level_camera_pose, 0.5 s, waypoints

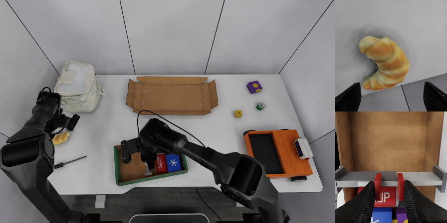R -78 738 227, -17 99 1, -20 -4 98, 31. L -473 781 335, -37 92 -14, -12 -19 -97, 70. Camera 856, 0 87 49, 100 0 0
R480685307483599501480496598031 L382695334463592486488481403070

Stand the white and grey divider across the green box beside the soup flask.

R481696308490599498481500598000
